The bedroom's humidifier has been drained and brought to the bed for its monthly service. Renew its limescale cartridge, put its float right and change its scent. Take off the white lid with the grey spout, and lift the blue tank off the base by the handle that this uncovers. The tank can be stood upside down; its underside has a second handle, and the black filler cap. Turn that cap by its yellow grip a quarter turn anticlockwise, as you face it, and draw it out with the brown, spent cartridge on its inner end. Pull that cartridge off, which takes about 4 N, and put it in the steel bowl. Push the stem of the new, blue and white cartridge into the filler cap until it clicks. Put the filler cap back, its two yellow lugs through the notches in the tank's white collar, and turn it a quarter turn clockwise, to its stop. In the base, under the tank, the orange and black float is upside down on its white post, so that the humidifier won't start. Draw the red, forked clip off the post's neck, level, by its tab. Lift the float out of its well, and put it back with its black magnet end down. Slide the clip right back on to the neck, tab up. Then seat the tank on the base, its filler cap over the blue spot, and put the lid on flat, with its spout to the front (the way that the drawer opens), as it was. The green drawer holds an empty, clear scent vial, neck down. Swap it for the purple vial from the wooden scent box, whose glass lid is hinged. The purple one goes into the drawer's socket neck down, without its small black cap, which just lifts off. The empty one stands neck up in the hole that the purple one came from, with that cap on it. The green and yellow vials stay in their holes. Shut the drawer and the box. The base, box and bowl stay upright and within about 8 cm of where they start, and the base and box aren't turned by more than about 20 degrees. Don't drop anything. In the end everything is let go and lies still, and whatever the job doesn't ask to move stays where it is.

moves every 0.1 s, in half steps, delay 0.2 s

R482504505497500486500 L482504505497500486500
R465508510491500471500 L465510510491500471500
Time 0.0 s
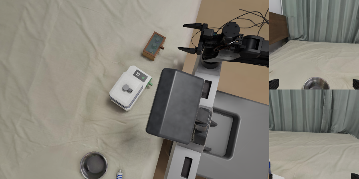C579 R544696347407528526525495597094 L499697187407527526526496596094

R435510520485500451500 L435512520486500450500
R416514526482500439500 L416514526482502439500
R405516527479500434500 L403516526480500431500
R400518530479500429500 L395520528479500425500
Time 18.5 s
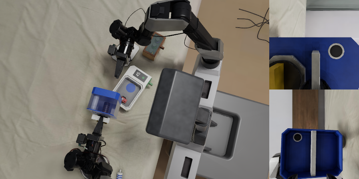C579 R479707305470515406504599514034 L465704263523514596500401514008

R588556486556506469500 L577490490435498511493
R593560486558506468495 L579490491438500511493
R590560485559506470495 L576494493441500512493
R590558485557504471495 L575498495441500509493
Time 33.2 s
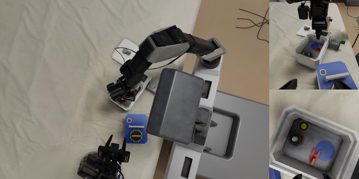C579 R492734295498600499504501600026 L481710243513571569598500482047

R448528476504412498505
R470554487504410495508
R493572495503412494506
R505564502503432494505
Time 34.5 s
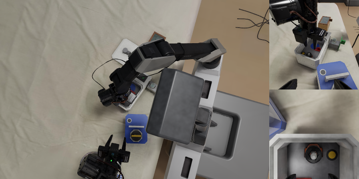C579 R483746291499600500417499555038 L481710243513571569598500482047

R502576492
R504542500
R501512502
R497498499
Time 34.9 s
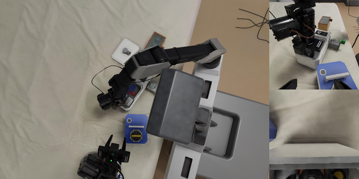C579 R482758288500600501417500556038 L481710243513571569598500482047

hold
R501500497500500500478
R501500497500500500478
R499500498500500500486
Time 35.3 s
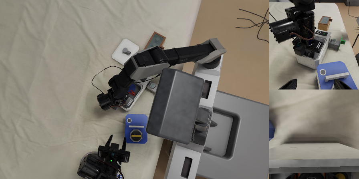C579 R481758288500600500417499556030 L481710243513571569598500482047

R499500498500500500488
R500500500500500500488
R499500498500500500488
hold
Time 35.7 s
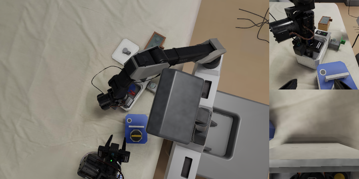C579 R481758288500600500417500556029 L481710243513571569598500482047

R499482498
R497462499499500503490
R495450498
R495444498
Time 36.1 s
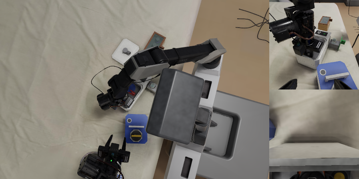C579 R481756288501600500417500556029 L481710243513571569598500482047

R495446498
R496448500
R496444500 L507506526
R495440498 L517512552502502499500
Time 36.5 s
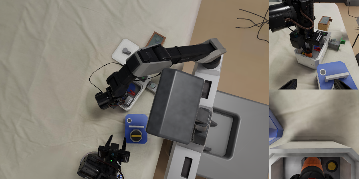C579 R481747288500600500417500556029 L481710243513571569598500482047

R496430500494498506490 L533522594502508499500
R500422500488494507490 L541532617498508496500
R514432508469484510490 L544534629499508498500
R527450512453474514490 L538532627500506500500
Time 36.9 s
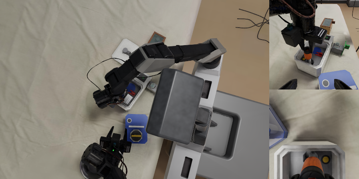C579 R480735288498600497416500555029 L483713257512571570599500483047

R535460517447474520490 L528526596
R528462514445478524490 L519522567499502498500
R528464505445478524490 L506514528
R527468503446478523490 L501504506
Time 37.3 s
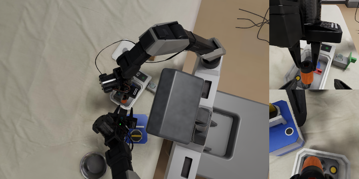C579 R486727286491591459406506534029 L487718276513571570598500482047

R515474499460482519490
R503478496472488515490
R497486495484494509490
hold
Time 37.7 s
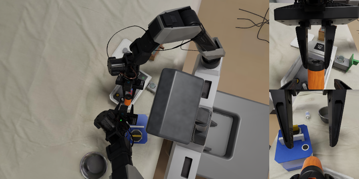C579 R489722284488572432402501519029 L488718278513571570598500482047

hold
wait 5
L505520513
L508542527
L509550534
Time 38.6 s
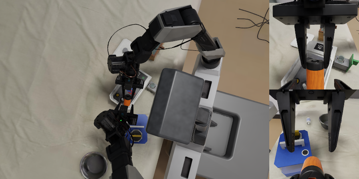C579 R489721285488571431402501518029 L487718278512570570598501482047

L516550533495502496500
L510526522
L504506511500500500500
hold
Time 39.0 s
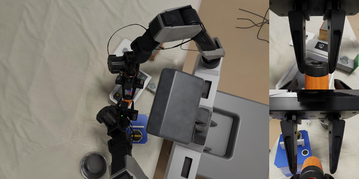C579 R489721285488571431402501518029 L488725283513571569598499482047

L502498504
L502498504501500502469
L502500504501500502469
L502500504500500500481
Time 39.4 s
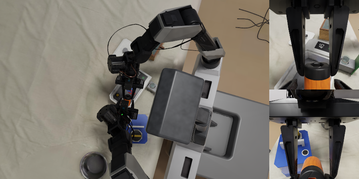C579 R489721285488571431402501518029 L488725283513571569598500482037

L501500502500500500489
L501500502500500500488
L501502502500500500488
R500500500500500500515 L501500502
R501498502500500500515
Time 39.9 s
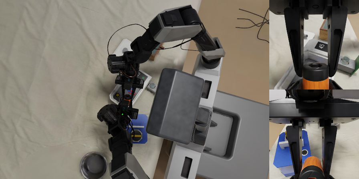C579 R489721285487571431402500519029 L488725283513571569598500482030

R501498502500500500511
hold
R501484518
R500466534501502502500
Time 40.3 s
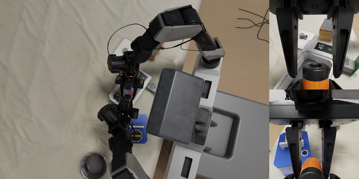C579 R489721285487571430402500518042 L489725284513571570598500482030

R495458541 L499500498498486488490
R496456539 L499500498494472473490
R501478522 L499502498491454455490
R500494509500500500500 L500502500490440440490
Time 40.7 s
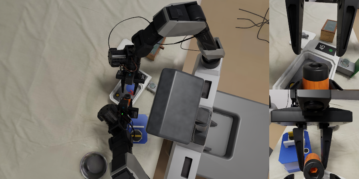C579 R490715291487571430402501518042 L488725284512571570599490492030

L502502499489434435490
R500504500 L499500498489434435490
L501502497487434434490
L499500498487434434490
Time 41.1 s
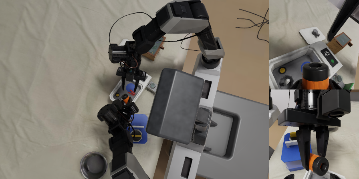C579 R491714292487570430402500518042 L488725284512570570577449538030

L501502497487434434490
L502500499488434433490
L502500499488434433490
L502502499488434433490
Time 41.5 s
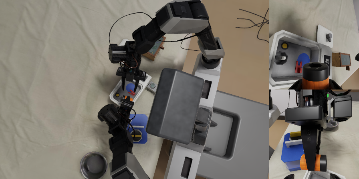C579 R490714292487570430402500518042 L488725284512571570517429569030

L499500498487434434490
L499500498487434434490
L501502497487434434490
L500502500488434436490
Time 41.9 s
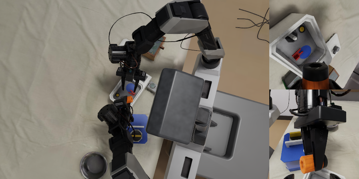C579 R490714292487570430402500518042 L488725284513571570449445566030

L500502500488434436490
L502500499489436438490
L502500499492452452490
L502500499493468467490
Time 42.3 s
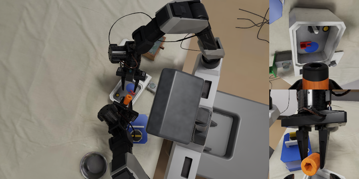C579 R490714292487570430402500518042 L488725284512571570406485531030

L502500499498484483490
hold
hold
hold
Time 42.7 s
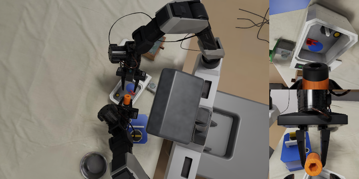C579 R490714292487570430402500518042 L488725284512571570402499518030

hold
R498522483
R498544467502498499500
R500554459
R502550458
R498524476
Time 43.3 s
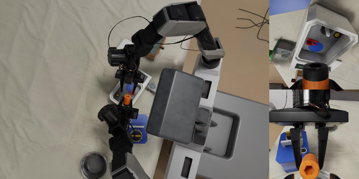C579 R489720288487571431402499518042 L488725284512571570402500518030

R501506493500500500500
hold
hold
R502500499500500500474
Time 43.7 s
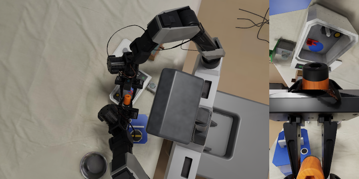C579 R488723285487571431402500518042 L488725284512571570402500518030

R502502499500500500474
R500500500500500500484
R498500501500500500488
R500500500500500500488
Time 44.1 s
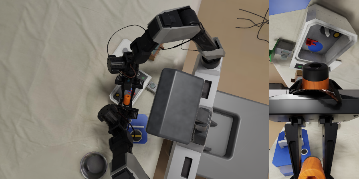C579 R488723285487571431402500518029 L488725284512571570402499517030

R500502500500500500488
hold
R500500500 L500498500500500500518
L500498500500500500518
L500498500500500500513
hold
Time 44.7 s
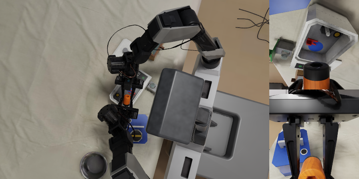C579 R488723285487571431402499518029 L488725284512570570402500518044

R501482518 L495482482
R501462536500502500490 L490462465
R498466529501504502490 L477436442507512517500
R495478516504504503490 L467428424511524533500
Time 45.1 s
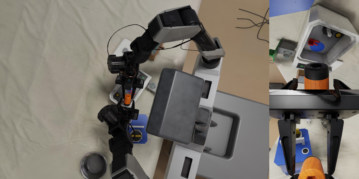C579 R489721287488572431402501518029 L489723281514571569402501519045

R496502502511504496490 L448442405514538550500
R491512496517506493490 L431456396517550559500
R479528482532516487490 L420470389516552562500
R471544477545522482490 L418472388515552565500
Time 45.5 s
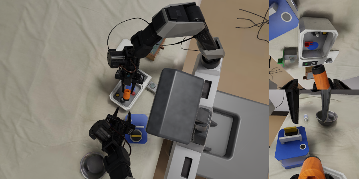C579 R488719290485576437403500523029 L482711265514568572418467547045

R467554470552524478490 L416472389515554565500
R468562472557526475490 L416470389515554565500
R479568478556526474490 L419476394513552561500
R492574482554526475490 L424482396511550558500
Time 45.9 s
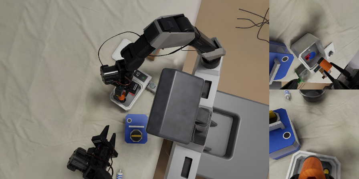C579 R481727289488595473410501544029 L470705245516565574471431566045

R509570495535514481490 L451492424510538538500
R518564504517504486490 L476500447505528522500
R516536509507502492490 L493506474503516510500
R504512507 L492506489
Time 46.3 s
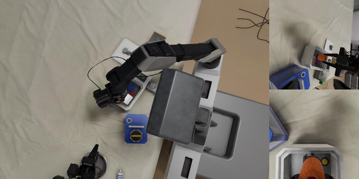C579 R481740287499600499416500555029 L462702231520565574516424562045

L495504496
L498502496
L496502497
L496502497
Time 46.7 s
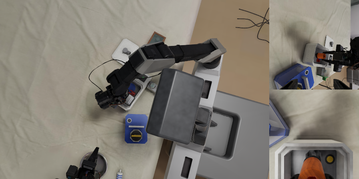C579 R482741288500600500417500555029 L461702229520564574518423562045

L498502496
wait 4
R500504500
R498510501502500499490
R498514501
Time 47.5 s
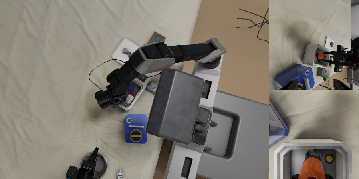C579 R482741288500600500417500555029 L461702229520564574518424562045

R500518500
R500518500
R502516499
R502518499
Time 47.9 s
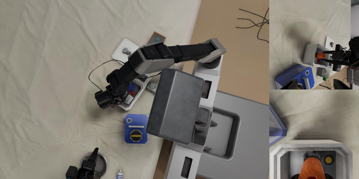C579 R481743288500600500417500556029 L461702229520564574518424562045

R502520499
R503516501
R503516501
R502516499
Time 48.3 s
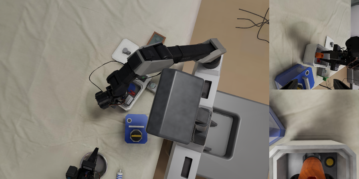C579 R481746288500600500417499556029 L461702229520564574518424562045

R502518499
R502516499
R503516501
R502516499
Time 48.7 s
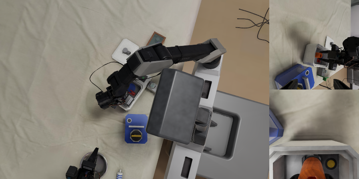C579 R481748288500600500417499556029 L461702229520564574518424562045

R502518499
R502516499
R502516499
R502518499
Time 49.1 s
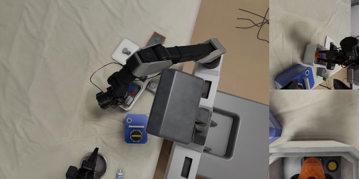C579 R481750288500600500417499556029 L461702229520564574518424562045

R502520499
R502516499
R502514499
R502516499
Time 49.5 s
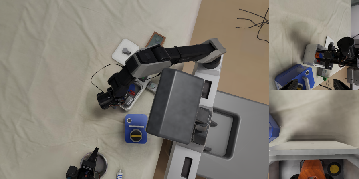C579 R481753288500600501417499556029 L461702229520564574518424562045

R502520499
R503516501
R502516499
R502516499
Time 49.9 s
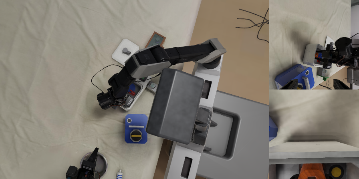C579 R481755288500600501417499556029 L461702229520564574518424562045

R502520499
R503514501
R502508499
hold
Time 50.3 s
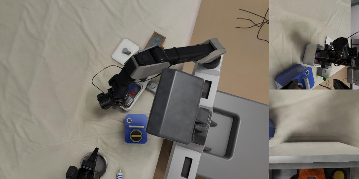C579 R481758288500600501417499556029 L461702229520564574518424562045

hold
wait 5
R500500500500500500514
R500500500500500500511
R500500500500500500508
